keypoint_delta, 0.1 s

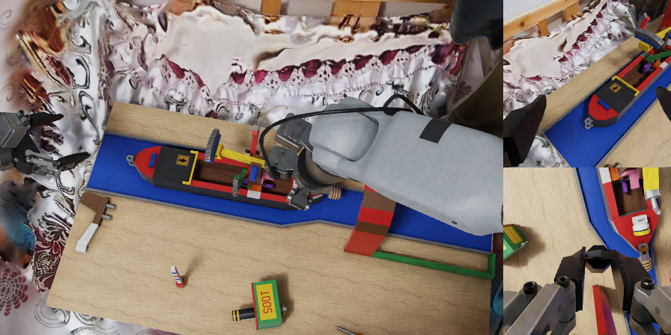R 80 974 369, -11 99 10, 46 -4 89, 24. L -304 914 462, 71 50 49, 59 -6 -80, 91. Camera 1290, 0 92 40, 100 0 0

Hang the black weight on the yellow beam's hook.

R504514534514499512489501471 L500500500503499496497500504
